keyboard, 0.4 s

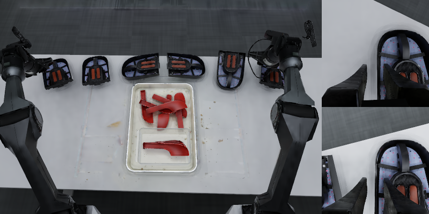R 412 779 572, 10 92 37, 96 0 -28, 25. L -517 778 543, -18 91 36, 91 1 41, 25. Camera 856, -1 90 43, 100 2 0

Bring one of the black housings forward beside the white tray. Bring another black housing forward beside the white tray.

R> d2 f16 w4 k1 j1 L> a2 f15 w2 j1
